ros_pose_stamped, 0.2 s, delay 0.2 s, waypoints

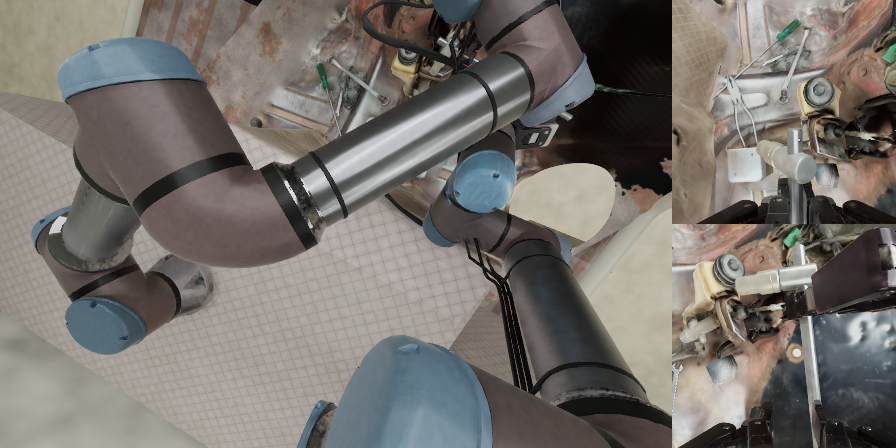R 669 -119 400, 58 6 -81, 79 -26 55, 35. L 708 -27 405, -27 12 -96, 96 -2 -27, 13. Camera 471 -31 1105, -27 11 -96, 43 -88 -22
right_pose: {position: {x: 0.6687, y: -0.1188, z: 0.3998}, orientation: {x: 0.748, y: 0.587, z: 0.263, w: 0.163}}
right_gripper: {position: 0.0353}
left_pose: {position: {x: 0.7081, y: -0.0269, z: 0.4051}, orientation: {x: -0.711, y: -0.687, z: 0.056, w: 0.139}}
left_gripper: {position: 0.0126}

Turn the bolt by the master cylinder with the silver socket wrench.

right_pose: {position: {x: 0.6419, y: -0.1097, z: 0.4048}, orientation: {x: 0.740, y: 0.590, z: 0.323, w: -0.017}}
left_pose: {position: {x: 0.7108, y: -0.0234, z: 0.3931}, orientation: {x: -0.747, y: -0.655, z: 0.064, w: 0.097}}
left_gripper: {position: 0.0003}
